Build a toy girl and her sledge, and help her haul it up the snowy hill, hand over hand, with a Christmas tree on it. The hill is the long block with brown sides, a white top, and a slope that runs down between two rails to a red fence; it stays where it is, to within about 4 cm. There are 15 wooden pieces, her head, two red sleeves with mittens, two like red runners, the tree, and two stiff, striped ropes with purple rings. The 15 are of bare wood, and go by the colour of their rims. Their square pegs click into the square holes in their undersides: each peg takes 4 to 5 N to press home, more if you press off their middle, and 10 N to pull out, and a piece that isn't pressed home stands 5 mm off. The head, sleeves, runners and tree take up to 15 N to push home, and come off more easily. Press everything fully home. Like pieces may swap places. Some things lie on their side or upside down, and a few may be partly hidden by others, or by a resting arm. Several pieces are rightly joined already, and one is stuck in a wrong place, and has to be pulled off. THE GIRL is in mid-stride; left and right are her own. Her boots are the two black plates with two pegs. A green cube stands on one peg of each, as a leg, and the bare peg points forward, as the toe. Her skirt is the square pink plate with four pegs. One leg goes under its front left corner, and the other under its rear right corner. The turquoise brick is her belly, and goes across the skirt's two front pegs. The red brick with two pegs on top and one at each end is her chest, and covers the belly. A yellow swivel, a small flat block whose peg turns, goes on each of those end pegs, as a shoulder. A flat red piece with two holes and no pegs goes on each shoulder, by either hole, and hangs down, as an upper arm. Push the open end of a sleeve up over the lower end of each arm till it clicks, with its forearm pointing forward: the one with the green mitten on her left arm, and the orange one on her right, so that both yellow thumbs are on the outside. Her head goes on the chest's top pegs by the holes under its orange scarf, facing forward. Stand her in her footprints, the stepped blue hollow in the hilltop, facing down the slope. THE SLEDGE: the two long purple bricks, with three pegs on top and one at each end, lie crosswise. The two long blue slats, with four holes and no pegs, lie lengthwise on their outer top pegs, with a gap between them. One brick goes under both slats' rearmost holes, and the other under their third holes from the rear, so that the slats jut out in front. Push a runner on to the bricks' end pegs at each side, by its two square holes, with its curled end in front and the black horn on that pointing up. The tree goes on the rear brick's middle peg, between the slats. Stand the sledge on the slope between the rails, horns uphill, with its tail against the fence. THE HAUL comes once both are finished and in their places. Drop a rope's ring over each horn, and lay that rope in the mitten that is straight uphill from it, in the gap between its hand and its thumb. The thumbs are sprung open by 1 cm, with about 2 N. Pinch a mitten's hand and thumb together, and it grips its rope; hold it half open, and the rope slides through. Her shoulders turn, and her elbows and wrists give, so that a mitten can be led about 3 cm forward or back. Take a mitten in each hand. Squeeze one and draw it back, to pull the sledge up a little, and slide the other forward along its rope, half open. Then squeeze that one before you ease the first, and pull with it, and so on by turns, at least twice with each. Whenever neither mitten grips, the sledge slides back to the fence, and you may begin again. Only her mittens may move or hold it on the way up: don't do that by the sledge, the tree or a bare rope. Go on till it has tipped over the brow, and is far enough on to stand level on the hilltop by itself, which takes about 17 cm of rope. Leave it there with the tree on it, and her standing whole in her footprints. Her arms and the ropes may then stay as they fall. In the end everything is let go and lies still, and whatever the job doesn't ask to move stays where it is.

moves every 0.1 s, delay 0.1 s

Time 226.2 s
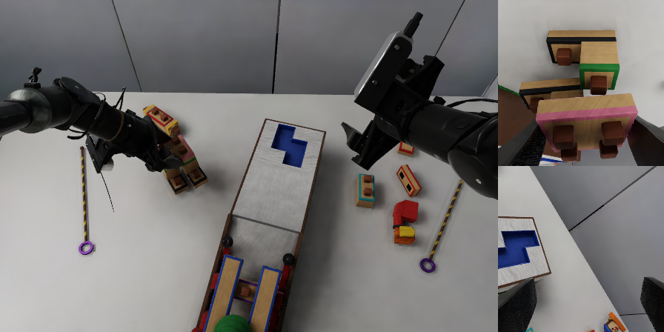C554 R546597352474550583554437555081 L463645362554580525446511583063

L496518497
L498519498
L498519498
L497518498
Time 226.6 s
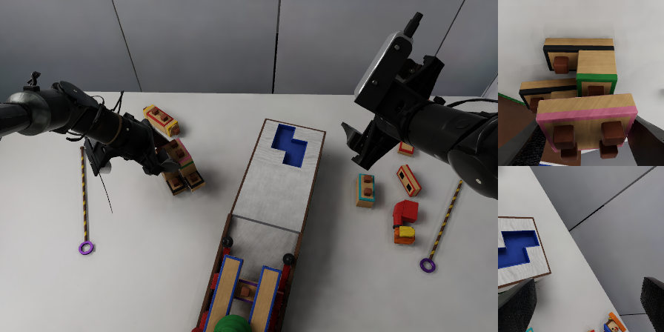C554 R546597352474550583554437555081 L462647361554581524446511584063

L502511497500499501490
L506505496501500501490
L508505493
L509506492
